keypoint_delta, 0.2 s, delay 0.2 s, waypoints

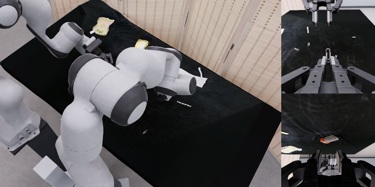R -15 971 696, -68 55 48, -58 -1 -82, 27. L -148 991 773, 74 41 -54, -59 1 -81, 7. Camera 1130, 0 84 54, 100 0 0

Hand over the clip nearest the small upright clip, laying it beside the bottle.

R525497540581585446579586437 L532478477437598550430598539
